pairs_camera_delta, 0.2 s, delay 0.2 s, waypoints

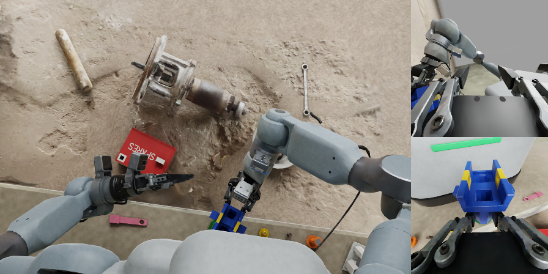R 66 226 1304, -38 83 40, -89 -45 9, 34. L -50 93 1108, 91 -19 -38, -40 -7 -91, 65. Camera 1551, 0 -21 -98

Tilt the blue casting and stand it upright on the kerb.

R: position x=+0 y=+3 z=+12 rotation rx=-0.8 ry=-0.4 rz=-0.4 grip=-34 | L: position x=+1 y=+0 z=+1 rotation rx=+0.0 ry=-0.2 rz=+0.1 grip=+1
